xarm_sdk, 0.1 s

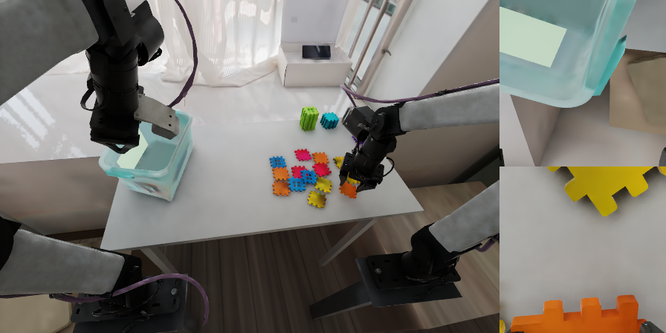R 236 -256 41, -3 0 -100, -54 -84 2, 43. L 246 304 257, 19 33 -92, -98 -3 -21, 61. Camera -92 103 560, 62 -10 -78, -10 -99 5
right.set_servo_cartesian([235.7, -256.3, 40.7, 178.9, 1.6, -32.7])
right.set_gripper_position(406)
left.set_servo_cartesian([245.6, 304.1, 257.2, -167.3, 18.7, -84.0])
left.set_gripper_position(583)

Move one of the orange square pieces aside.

right.set_servo_cartesian([240.8, -254.2, 32.2, 180.0, 0.5, -31.3])
right.set_gripper_position(268)
left.set_gripper_position(592)
